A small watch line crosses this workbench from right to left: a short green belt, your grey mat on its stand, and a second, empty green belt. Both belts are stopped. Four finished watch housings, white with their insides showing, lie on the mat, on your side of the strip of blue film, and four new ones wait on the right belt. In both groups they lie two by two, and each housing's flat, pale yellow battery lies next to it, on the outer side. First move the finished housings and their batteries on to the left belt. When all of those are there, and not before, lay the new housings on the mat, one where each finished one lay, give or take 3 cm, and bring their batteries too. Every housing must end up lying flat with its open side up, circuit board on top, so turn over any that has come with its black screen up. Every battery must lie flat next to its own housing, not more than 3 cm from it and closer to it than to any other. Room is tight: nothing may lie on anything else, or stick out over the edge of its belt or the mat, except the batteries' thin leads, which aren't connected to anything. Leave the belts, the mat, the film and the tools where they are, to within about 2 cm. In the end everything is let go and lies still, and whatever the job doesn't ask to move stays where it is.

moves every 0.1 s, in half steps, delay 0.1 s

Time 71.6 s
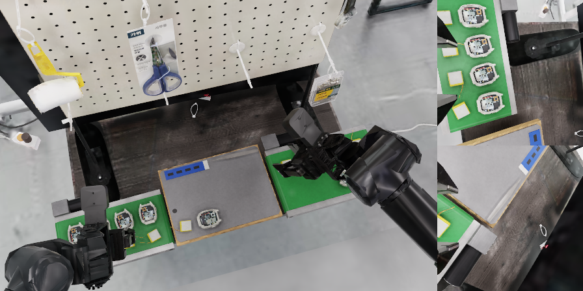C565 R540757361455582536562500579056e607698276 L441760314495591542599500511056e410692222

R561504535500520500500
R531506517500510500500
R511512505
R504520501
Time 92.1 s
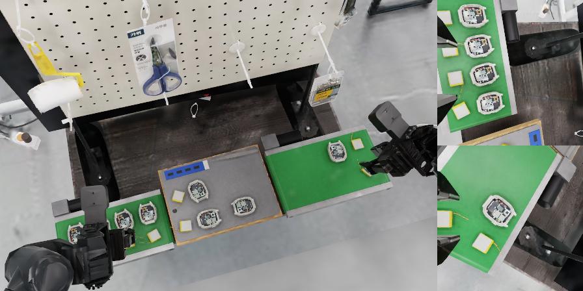C565 R588759359468591528565500576040e632676274 L441760314495591542599500511056e410692222

R504520501
R499514498
R499506496
hold
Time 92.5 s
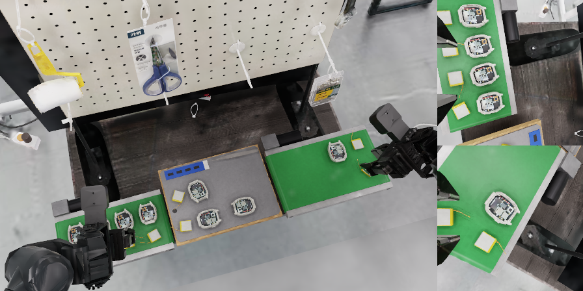C565 R589761359468591528566500575040e631677274 L441760314495591542599500511056e410692222

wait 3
R500506500
R500512500
R502524499
R501534498
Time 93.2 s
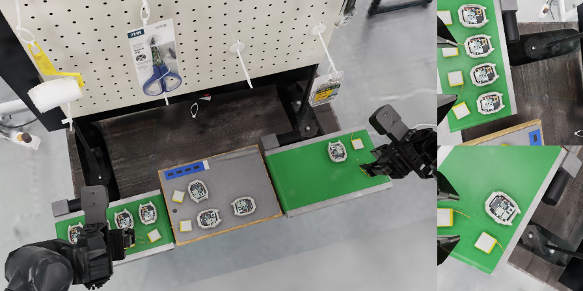C565 R589763359468590528566500575040e631678274 L441760314495591542599500511056e410692222

R501532496
R499526496
R501516498
R501510498
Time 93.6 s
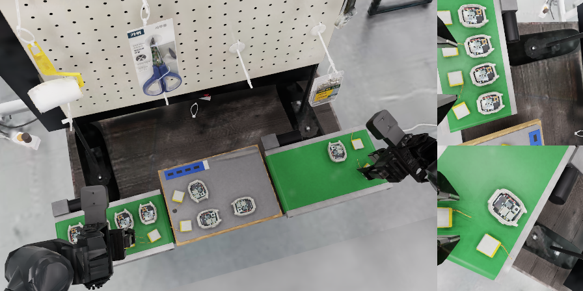C565 R589768359468590528566500575040e629680274 L441760314495591542599500511056e410692222

R500504500498500499466
R500504500498500499466
R499500502500500500478
R502500501500500500483
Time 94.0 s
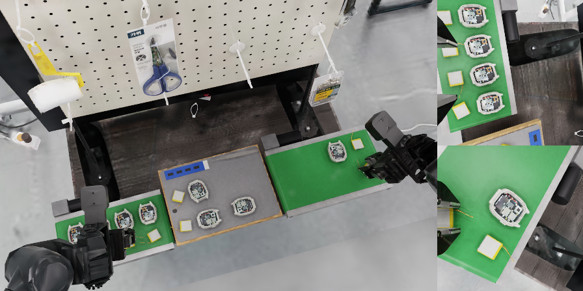C565 R589769358468591527566501575024e629680274 L441760314495591542599500511056e410692222

R502486501500500500483
R502474501500500500483
R492454500502498501490
R484444498502494501490
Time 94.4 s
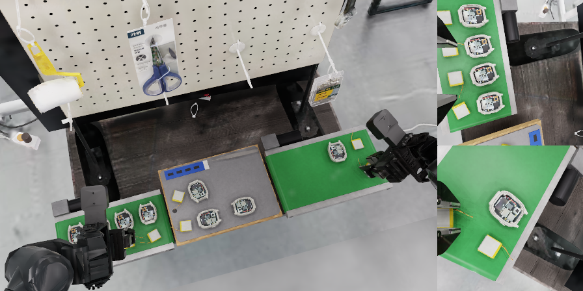C565 R589766358468591527566501575024e630679274 L441760314495591542599500511056e410692222

R447462488502476501490
R415484477500462500490
R380498461500450500490
R364498459500442500490
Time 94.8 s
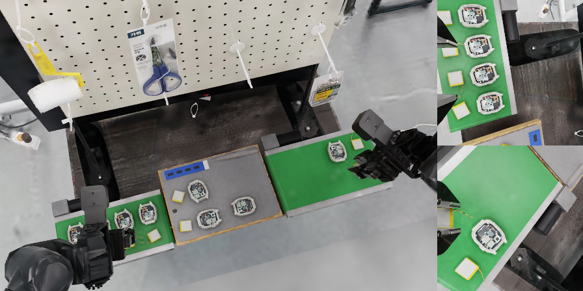C565 R577760354464591521550500587024e629677275 L441760314495591542599500511056e410692222

R358498457499440502490
R358496459501440502490
R360496458502440501490
R361496456500442500490
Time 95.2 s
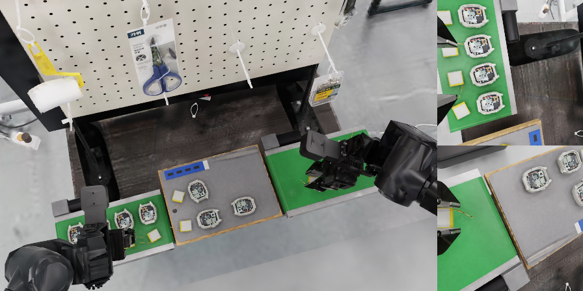C565 R549760345458591503509500600024e620680282 L441760314495591542599500511056e410692222

R379498465500450500490
R398498472500456500490
R440504484500474500490
R471510494502490501490e476514504
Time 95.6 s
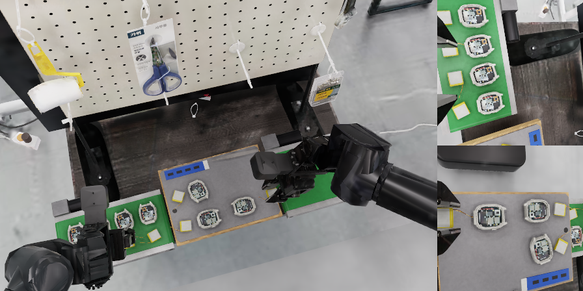C565 R527760338459591489475501597024e608682289 L441760314495591542599500511056e410692222

R494518500
R495522496
R500514500
R500506500
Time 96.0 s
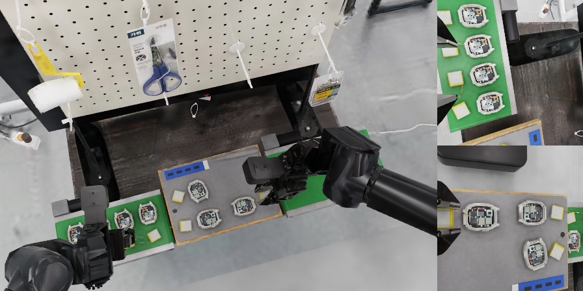C565 R524763337459591488472500596024e605684289 L441760314495591542599500511056e410692222

hold
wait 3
R501508498
R501514498
R501526498
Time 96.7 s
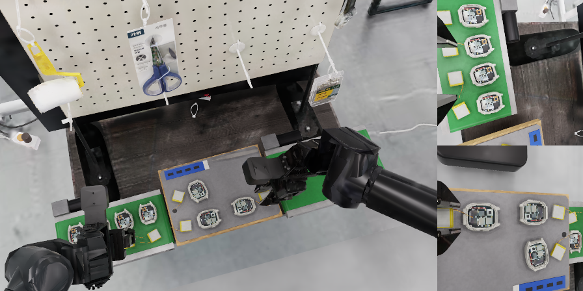C565 R524764337459591488472500596024e605685289 L441760314495591542599500511056e410692222

R500532500
R501530498
R501524498
R501514498
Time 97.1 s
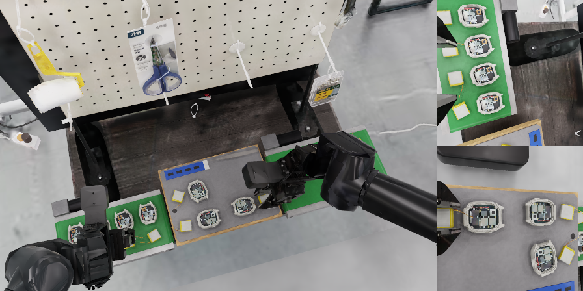C565 R524770337459591488472500596023e603686288 L441760314495591542599500511056e410692222

R501508498
R500502500500500500514
R500500500500500500508
R500488500500500500505
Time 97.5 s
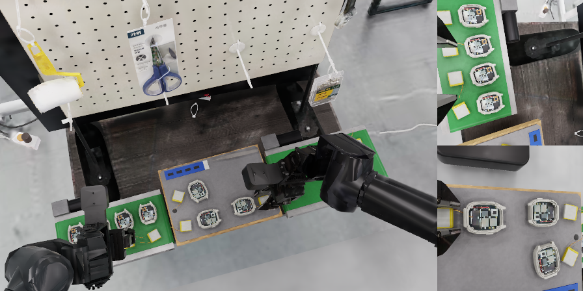C565 R524771337459591488472500596028e603687288 L441760314495591542599500511056e410692222

R500476500
R505446505500504500500
R509424511500510500500
R529438529501532502526
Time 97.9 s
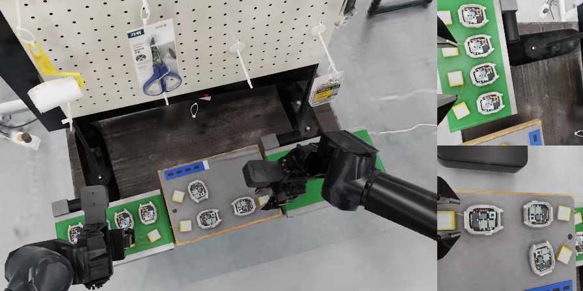C565 R525765337460591488474501597031e605685288 L441760314495591542599500511056e410692222

R551466543502550501526
R574490547500566500517
R576496550499574502500
R581500551498578499500
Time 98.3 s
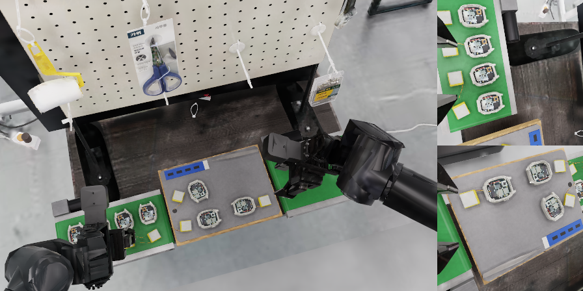C565 R536758346458591507515499599056e611684285 L441759314495591542599500511056e410692222

R579500551499578502500
R575498552499578504500
R578502550497578503500
R574502549499578504500
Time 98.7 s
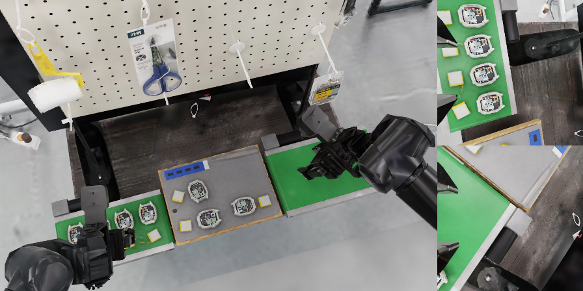C565 R554758358470591529566498575056e611691280 L441759314495591542599500511056e410692222

R574502549499578504500
R560504539496568505500
R549502534498558508500
R525504521498536506500
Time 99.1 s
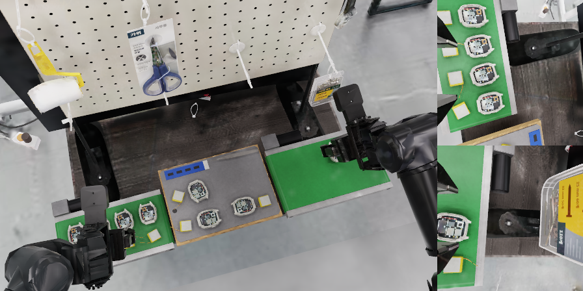C565 R570758368489591541595498531056e600700278 L441759314495591542599500511056e410692222

R508508508499518504500
R499512504
R499518502e516494500
R501514498e520492501
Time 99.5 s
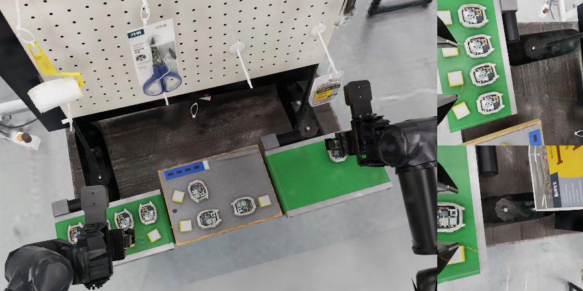C565 R571760371492590542598500519056e595702278 L441759314495591542599500511056e410692222

R511506497
R504500501
hold
hold
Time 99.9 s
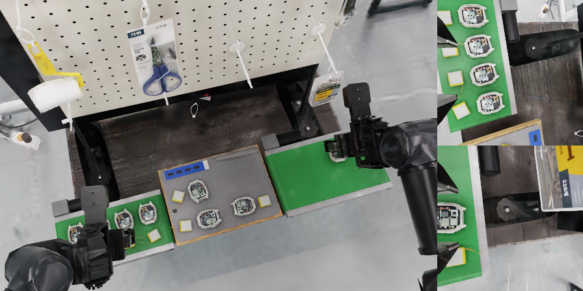C565 R572761370492591541598500519056e597701278 L441759314495591542599500511056e410692222

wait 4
R500506500
R498512499500498500500
R498524499
R501532498
R501530496e513496499
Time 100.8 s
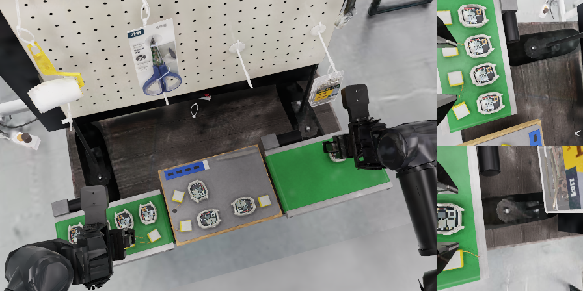C565 R571764371491590542598500520056e597701278 L441759314495591542599500511056e410692222

R503524497e515496500
R509516498
R502506501
R500502500500498500464
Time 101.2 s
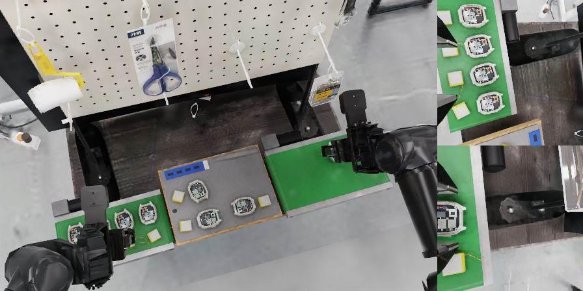C565 R572768370492591541598500520056e599701278 L441759314495591542599500511056e410692222

R500502500500498500464
R502488501500500500475
R500476500500500500480
R491454502502500501480
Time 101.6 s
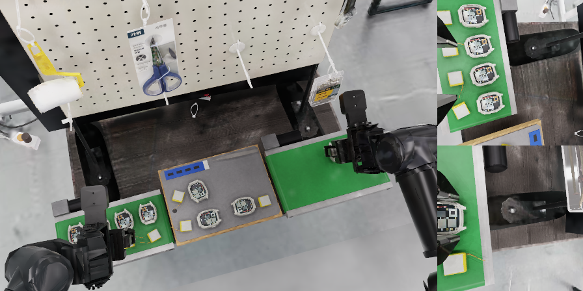C565 R572767370491591541598500520041e599700278 L441759314495591542599500511056e410692222

R485444500502500501480
R444460491e485502502
R412484482501496502490e469512500
R380500467499492502490
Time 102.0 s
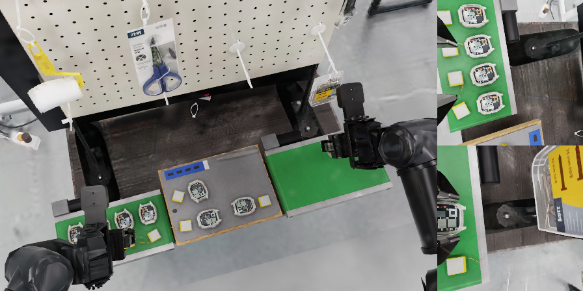C565 R566759369492591541598500520041e596701278 L441759314495591542599500511056e410692222

R365500463500494500490
R352500457499494502490
R354500458499494504490e433512494
R356500459499492504490e443504497
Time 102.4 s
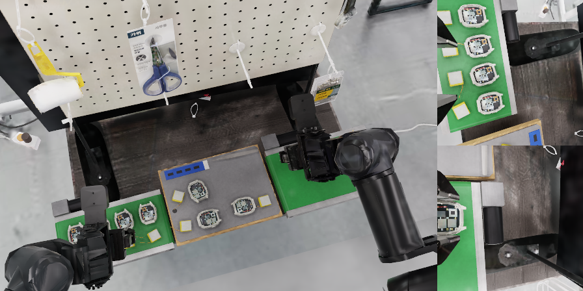C565 R540759362491591541597499523041e582705276 L441759314495591542599500511056e410692222

R365502461500492500490
R377498466499494502490
R394498469
R438504483e483492508
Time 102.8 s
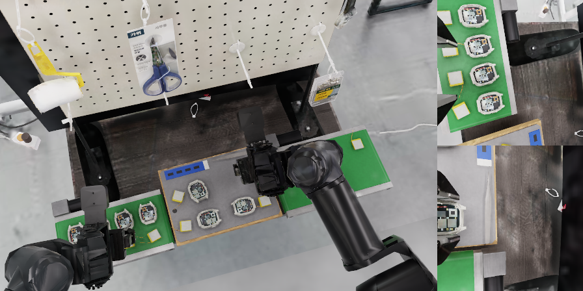C565 R515760354489591541596500527041e570706276 L441759314495591542599500511056e410692222

R467510491e509490513
R501518502
R502520501
R500512500
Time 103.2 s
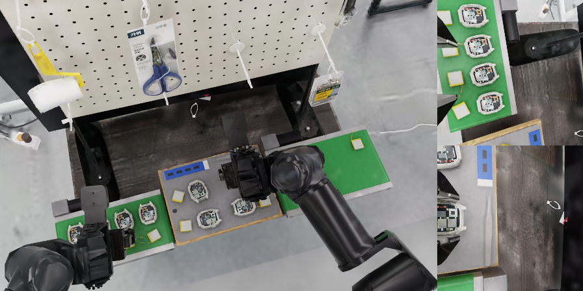C565 R508762353488591540596501527041e569705277 L441759314495591542599500511056e410692222

R502506499e511496507
Re511496507
R506500502
hold
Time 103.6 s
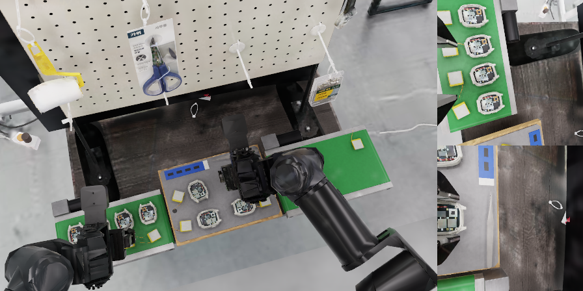C565 R508763352488591540596500527041e570704278 L441759314495591542599500511056e410692222

hold
hold
hold
R498506499500498500490
R498512499
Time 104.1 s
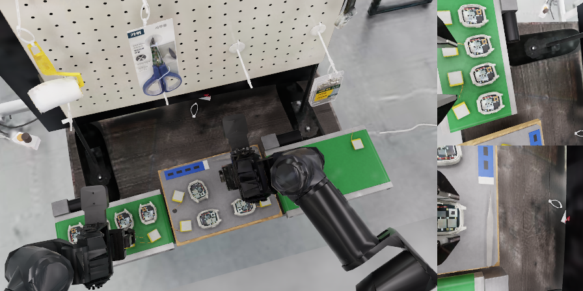C565 R508763353488591540596500528041e570704278 L441759314495591542599500511056e410692222

R502524499
R504532499e516496509
R505532497e520494512
R510526501
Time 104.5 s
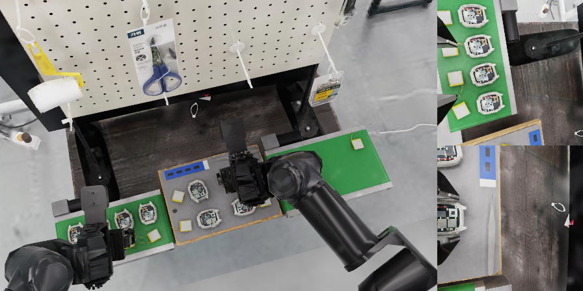C565 R507768352487591540596501528041e571704278 L441759314495591542599500511056e410692222

R506514502
R504508501
R504504501500500500514
R504502501500500500508e514492510
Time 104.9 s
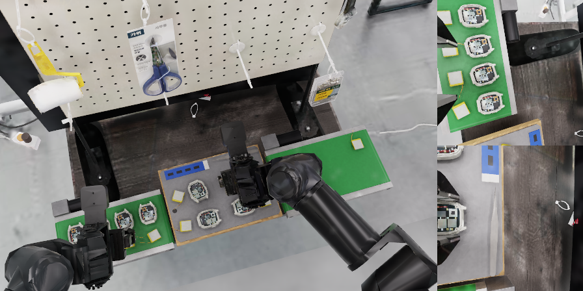C565 R508770352488591540596500528041e573703279 L441759314495591542599500511056e410692222

R504490501501500498505e517490513
R507478504
R509452506
R515432506
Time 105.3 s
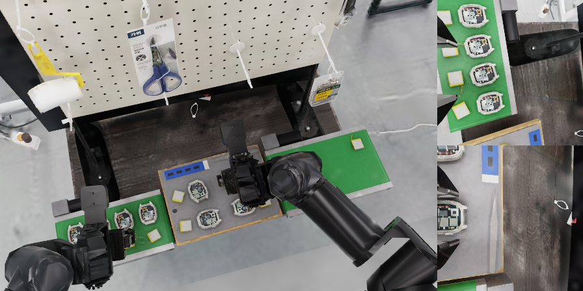C565 R508767352489591540596499529048e575702281 L441759314495591542599500511056e410692222

R552448522501502502491
R584474533501502502491e571484513
R624496540501502498494e588480512
R637500546
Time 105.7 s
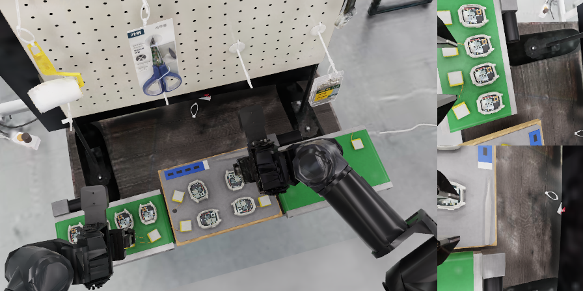C565 R519759356487591540596501529040e584699283 L441759314495591542599500511056e410692222

R643500547
R645498548
R645496548
R645498546501504498500
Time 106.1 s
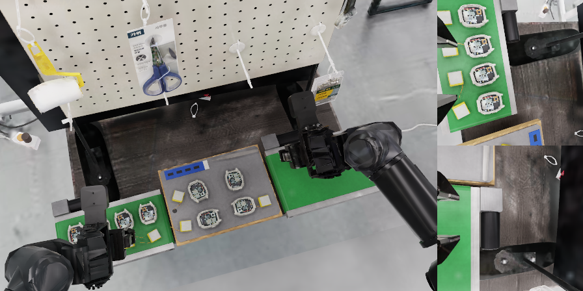C565 R546759365486591540596501529040e600694284 L441759314495591542599500511056e410692222

R644500543
R644500543
R626498539
R609498534
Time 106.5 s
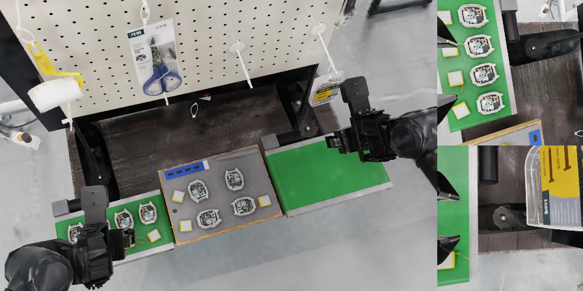C565 R573759373487591540596501529040e611686285 L441759314495591542599500511056e410692222

R565502520
R535504509
R510514503
R506520502
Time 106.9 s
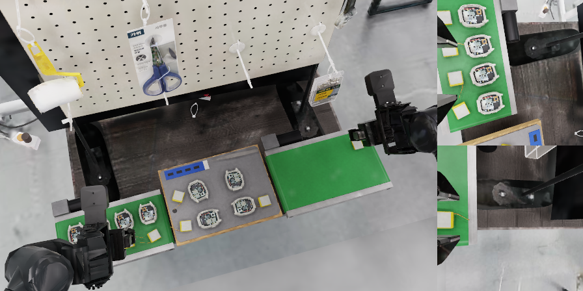C565 R585759377488591541596501528040e614682285 L441759314495591542599500511056e410692222

R501514498
R499508498
R502504499
R502504499
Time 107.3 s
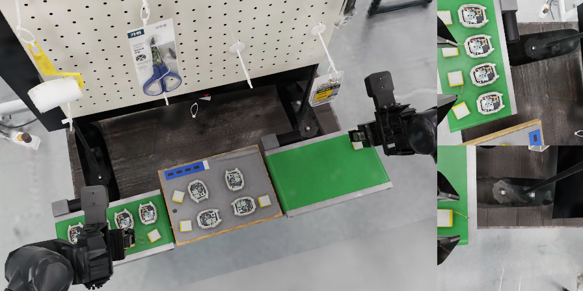C565 R585761377488591540596500528040e614683285 L441759314495591542599500511056e410692222

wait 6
R500506500500502500500
R499512498
R499524498
R498532499500502500500
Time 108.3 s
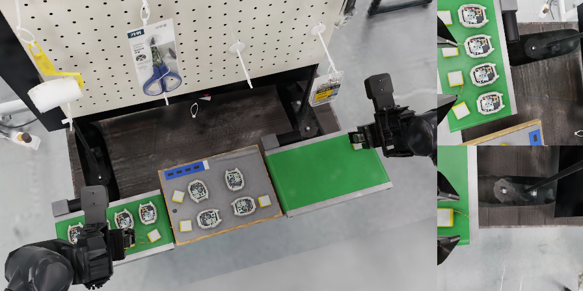C565 R585763377488591541596500527040e613683285 L441759314495591542599500511056e410692222

R499530498
R497522497
R501512498
R499508498
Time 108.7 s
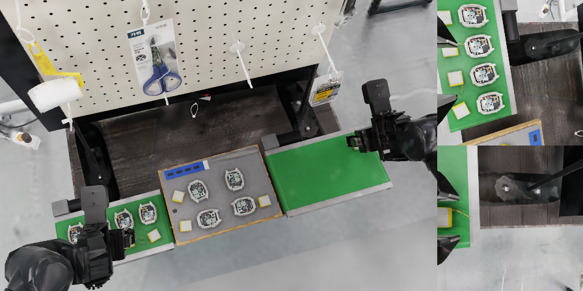C565 R585768377489591541597500526040e611685285 L441759314495591542599500511056e410692222

R498504499500500500466
R498502499500500500466
R500500500500500500478
R500500500500500500483
